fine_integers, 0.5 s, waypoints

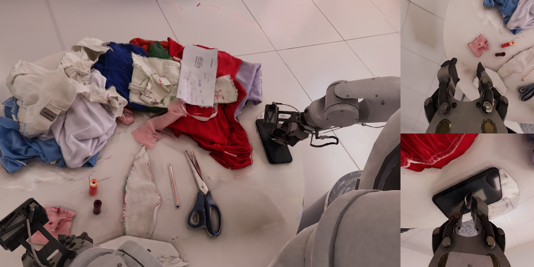R 322 -220 25, 19 13 -97, 79 -61 7, 14. L 222 463 168, 52 24 -82, 42 -91 0, 41. Camera 62 462 822, 36 -46 -81, -44 -85 28
32178,-22034,2453,-27668,-13662,-3587,1401,22205,46348,16761,-28108,-6256,-8795,4108

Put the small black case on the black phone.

32073,-21942,2364,-27652,-13687,-3586,2901,22199,46343,16768,-28113,-6256,-8800,4220
